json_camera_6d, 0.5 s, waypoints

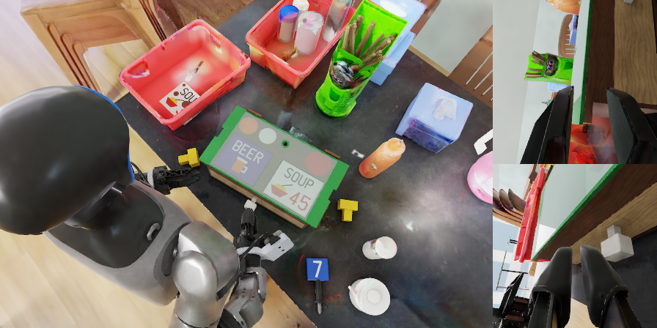R 7 109 719, 1 -83 56, 41 51 76, 7. L -123 29 753, 99 -14 10, -2 49 87, 24. Camera 809, -1 -35 -94
{"right": {"position": [0.007, 0.109, 0.719], "rotation": [0.911, -0.223, -0.348, 0.413, 0.509, 0.755], "gripper": 0.007}, "left": {"position": [-0.123, 0.029, 0.753], "rotation": [0.169, 0.861, -0.480, -0.020, 0.490, 0.871], "gripper": 0.024}}

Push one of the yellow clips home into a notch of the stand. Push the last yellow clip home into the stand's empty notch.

{"right": {"position": [0.062, 0.128, 0.670], "rotation": [0.803, -0.484, -0.348, 0.583, 0.518, 0.626], "gripper": 0.013}, "left": {"position": [-0.152, -0.016, 0.765], "rotation": [0.243, 0.640, -0.729, -0.055, 0.760, 0.648], "gripper": 0.029}}
